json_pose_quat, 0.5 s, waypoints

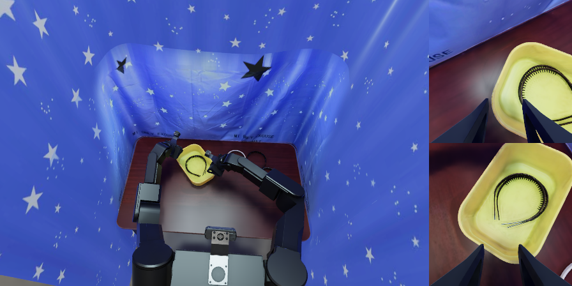R 536 58 125, 18 58 -80, 94 -35 -4, 39. L 644 245 118, 55 -33 -77, -48 -88 4, 39. Camera -105 24 1283, 57 2 -82, 7 -100 3
{"right": {"position": [0.536, 0.058, 0.125], "rotation": [0.197, -0.782, -0.535, -0.251], "gripper": 0.039}, "left": {"position": [0.644, 0.245, 0.118], "rotation": [0.100, 0.913, -0.225, 0.324], "gripper": 0.039}}

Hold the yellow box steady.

{"right": {"position": [0.538, 0.058, 0.133], "rotation": [0.199, -0.779, -0.535, -0.260], "gripper": 0.040}, "left": {"position": [0.646, 0.247, 0.126], "rotation": [0.098, 0.910, -0.226, 0.335], "gripper": 0.040}}
